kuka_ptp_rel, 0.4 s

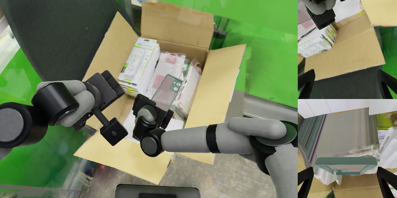R joints -60 9 -102 -89 -64 40 -77, 446 16 189, 58 -32 -75, 47 88 0, 89. L joints 50 109 104 -142 23 2 -87, 356 162 431, 30 1 -95, -63 75 -19, 89. Camera 154 15 936, 39 4 -92, 5 -100 -3

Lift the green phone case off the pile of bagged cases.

R: PTP_REL {A1 1.04, A2 -1.01, A3 -0.45, A4 1.73, A5 -0.46, A6 0.23, A7 -0.13}
R: GRIP(66.0)
